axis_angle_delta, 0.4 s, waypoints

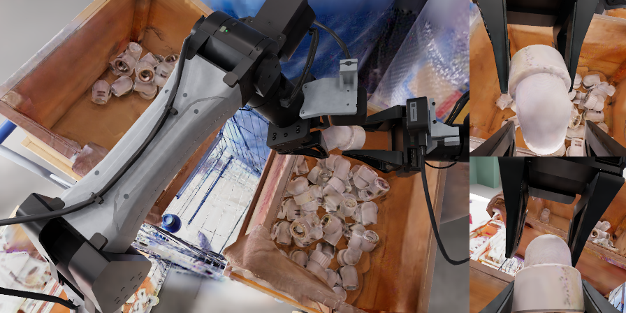R 295 -9 255, 12 99 -12, 97 -9 21, 42. L 296 38 259, -13 -69 -72, -99 17 1, 49. Camera 62 178 704, 42 -1 -91, -1 -100 1

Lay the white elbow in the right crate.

right position: -0.7 -2.1 -2.1; rotation: -0.83 0.44 -0.35 11.5; gripper: 3.2
left position: 0.7 3.0 2.7; rotation: -0.26 -0.26 0.93 4.1; gripper: 4.9
